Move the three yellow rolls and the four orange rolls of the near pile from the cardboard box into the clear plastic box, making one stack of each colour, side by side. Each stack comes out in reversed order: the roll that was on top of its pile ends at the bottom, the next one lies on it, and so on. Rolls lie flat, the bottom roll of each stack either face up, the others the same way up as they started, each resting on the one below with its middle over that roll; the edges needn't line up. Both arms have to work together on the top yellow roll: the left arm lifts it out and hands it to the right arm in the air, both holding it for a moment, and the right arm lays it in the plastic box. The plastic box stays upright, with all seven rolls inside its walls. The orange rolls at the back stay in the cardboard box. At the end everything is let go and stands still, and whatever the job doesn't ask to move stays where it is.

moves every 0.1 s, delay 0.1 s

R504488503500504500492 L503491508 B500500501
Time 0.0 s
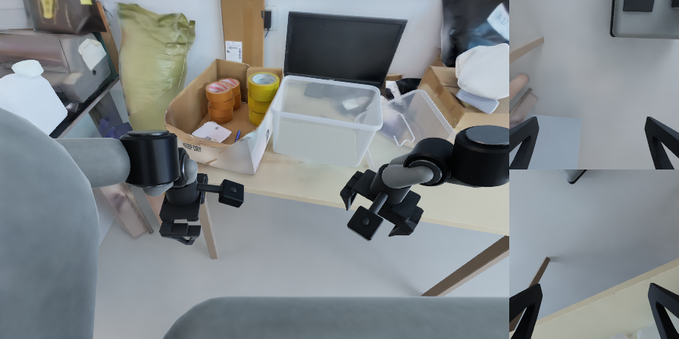C546 R562614319501600503425499566089e621527257 L470615317499600500502500400089e417527263

R508478504499509501492 L506482514499501500500
R513464509500516500485 L512469529500503500489
R515459510500520500490 L516463539501505500489
R515457509499522500483 L522465548501506499485e519490529
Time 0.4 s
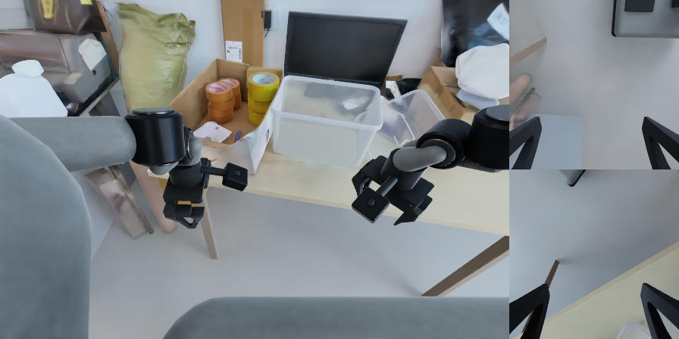C546 R566604321501600502437499577074e620522254 L472607325498600499500499400081e419526267

R515457509499523500489e492472488 L525470553500507499492e523494534
R514458508499521500484e492475489 L527476556500507499487
R514457511500519500491 L530482557500508499492
R510465511501513500490 L530491555499508499488
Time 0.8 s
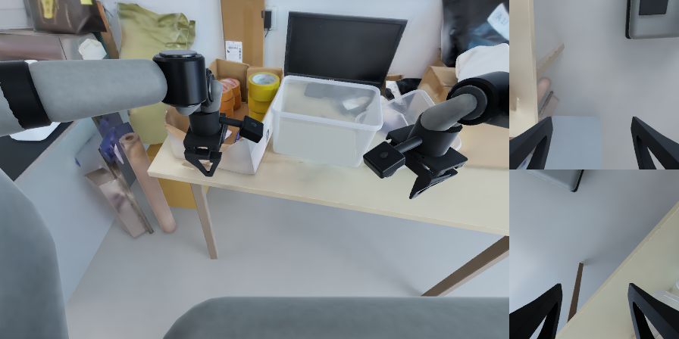C546 R571590323500600499460501592055e618513250 L479597344499600500494500400066e426525278

R509477505500509500495 L530495555500507499492
R506490502499505500500 L527498547500506500490
R504497501 L524500539499505500495e537504526
L519501527498504499495e530499518
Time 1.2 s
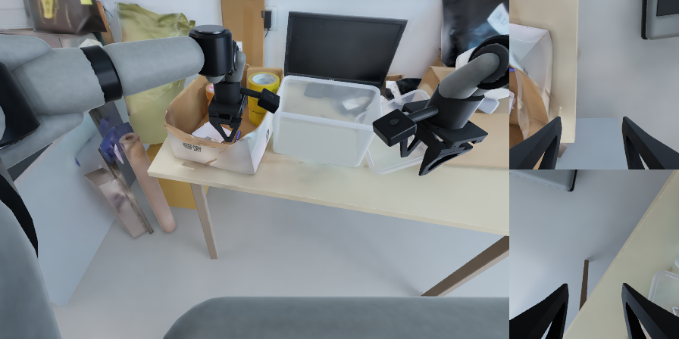C546 R573580326500600501472500596045e617509249 L488594367499600502487502401050e439530292

Re495494499 L515497521499503499500
Re495494499 L510497509
R498498502 L505498502
R496497503 L502499499
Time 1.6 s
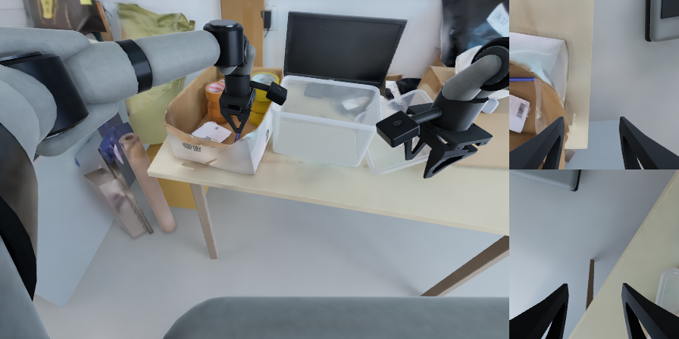C546 R576580325501600498475502597045e616508248 L493595376500600501484501401046e448530298

R498504498 L502498499
R499504497 L502499499
L501499499
R501499501
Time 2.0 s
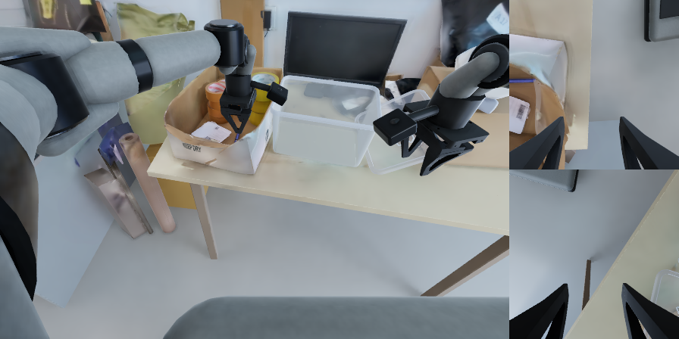C546 R574579326501600500474500596045e616508248 L493595376500600500483500401046e448530298

hold
hold
hold
B505499500
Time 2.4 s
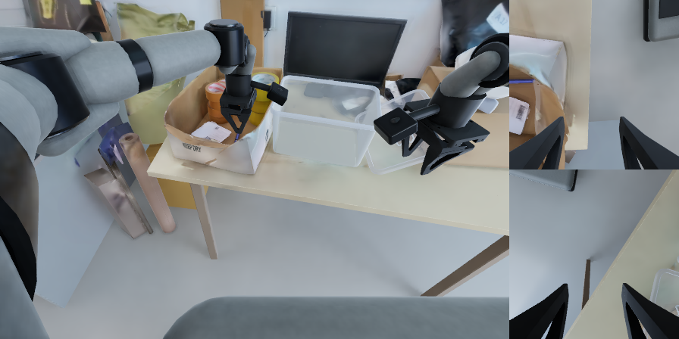C546 R574579326501600500474500596045e616508248 L493595375500600500483500401046e448530298

B510498500
B515497500
B518497500
B519496500
B519496500
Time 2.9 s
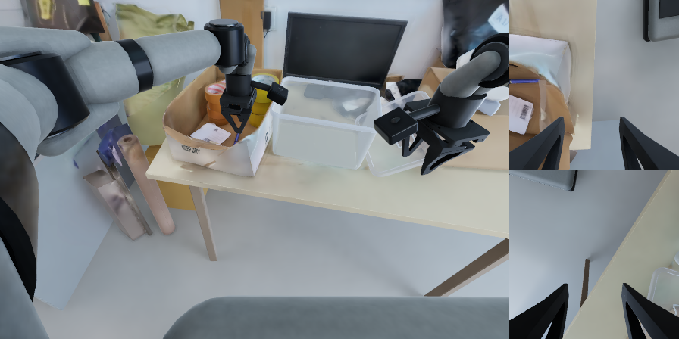C546 R568581330501600500475500597045e609510251 L488597380500600500482500402046e442532303

B519496500
B519496500
B519496500
B519496500
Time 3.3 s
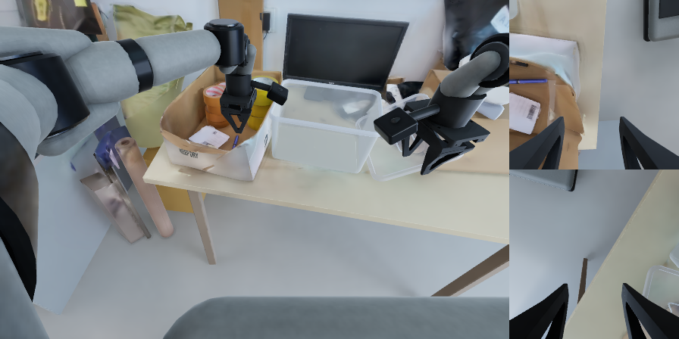C545 R572580330501600500473500596045e615508252 L491595379500600500484500401046e447531301

B519496500
B519496500
B518496500
B518496500
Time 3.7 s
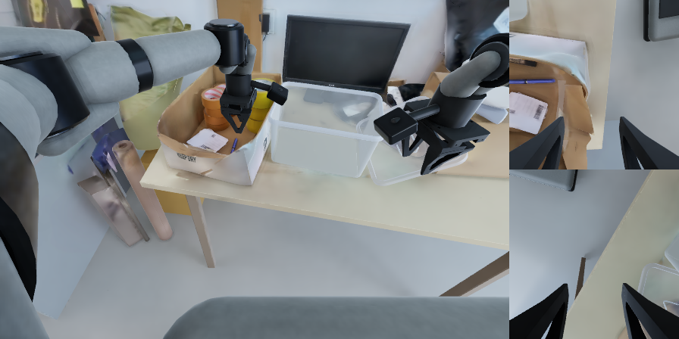C546 R574582335501600500475500597045e615510256 L493597385500600500482500402046e448533308

B518496500
B519496500
B519496500
B519496500
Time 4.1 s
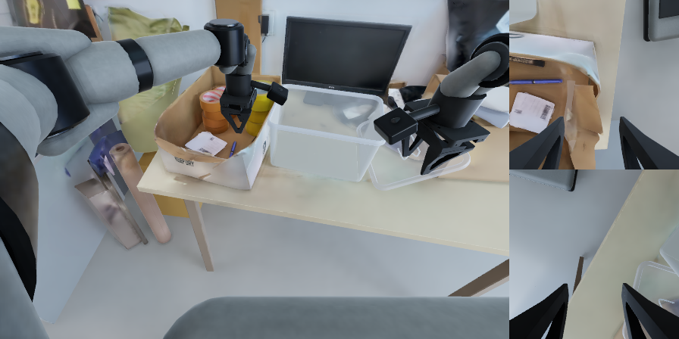C546 R575577335501600500473500596045e618506258 L494593384500600500484500401046e450528306

B519496500
B519496500
B519496500
B519496500
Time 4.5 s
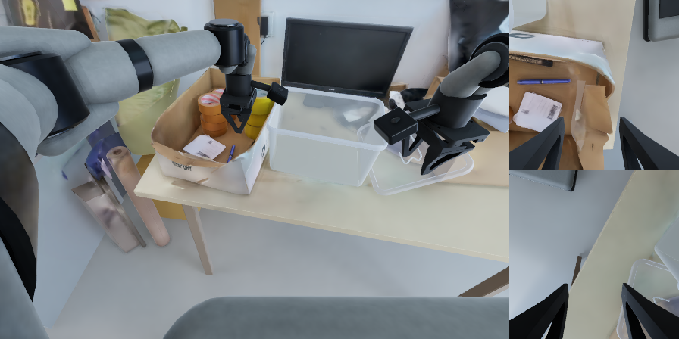C546 R573578331501600500475500597045e614506252 L492593380500600500482500402046e447528303

B519496500
B519496500
B519496500
B519496500
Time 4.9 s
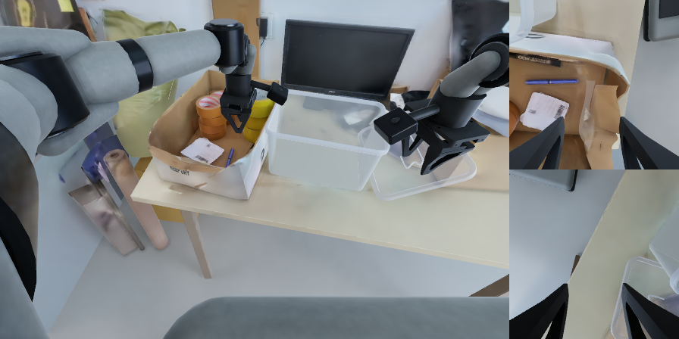C545 R573579331501600500476500597045e614507252 L493594382500600500481500402046e447530305

B519496500
B519497500
B519497500
B519496500
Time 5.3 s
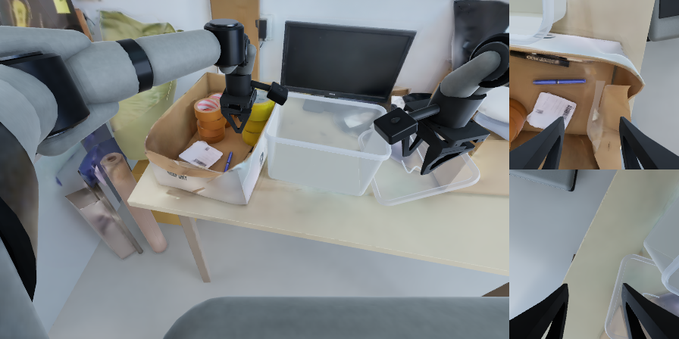C545 R573575332501600500474500597045e614504254 L492591382500600500482500402046e447526305

B519496500
B519496500
B519496500
B519496500
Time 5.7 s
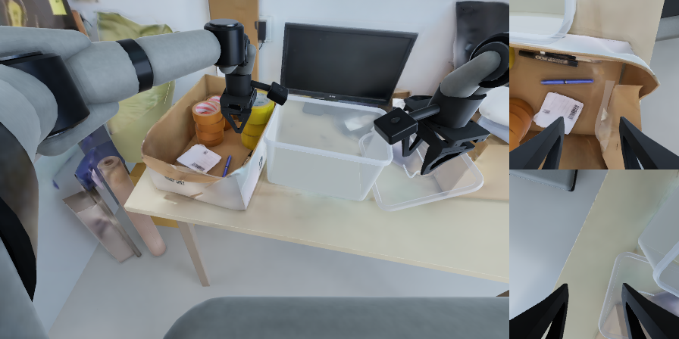C545 R569580329501600500473500596045e612508251 L488596377500600500484500401046e444531300

B519496500
B518496500
B518496500
B518496500
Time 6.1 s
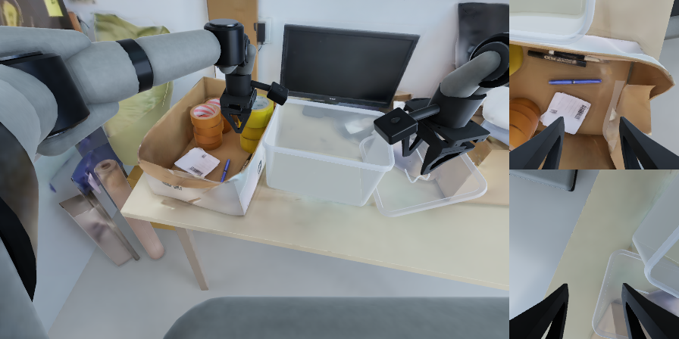C546 R572580330501600500473500596045e614509252 L490596378500600500484500401046e446531300

B519496500
B519496501
B519496500
B519496500
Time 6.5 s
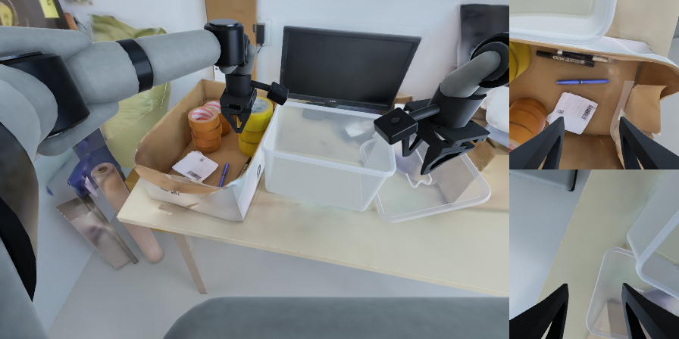C546 R572580331501600500474500597045e613508253 L491595380500600500483500402046e446531303

B519496500
B519496500
B519496500
B519496500
